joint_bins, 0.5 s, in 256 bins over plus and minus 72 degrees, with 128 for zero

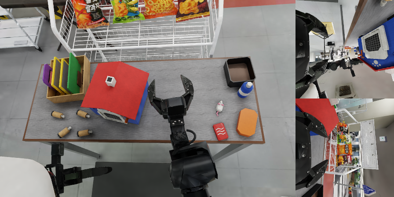R joints 18 -12 8 -116 -8 10 -5, 500 -181 162, 98 12 -14, 12 -99 1, 93. L joints 26 3 8 -114 23 80 -68, 182 23 77, 18 -98 -13, -8 -15 99, 93. Camera 135 -192 839, 37 11 -92, 0 -99 -12

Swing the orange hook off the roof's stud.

138 130 131 88 102 176 105 90 128 128 128 128 128 128 128 255
